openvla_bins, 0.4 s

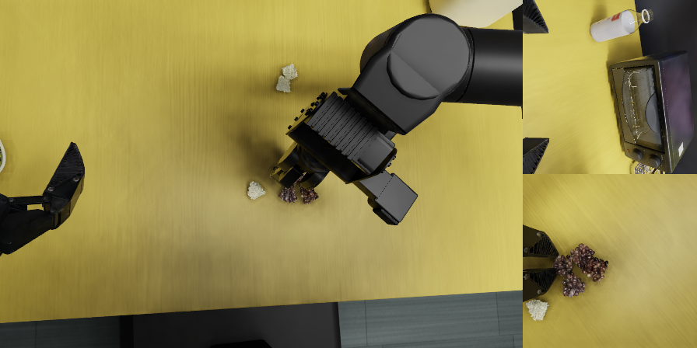R 33 -5 719, -22 12 97, -60 77 -23, 14. L -242 -51 471, 7 -70 71, 94 28 18, 108. Camera 704, 22 -13 -97

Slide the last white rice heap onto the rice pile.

127 132 110 123 131 146 32 128 128 128 128 128 128 255
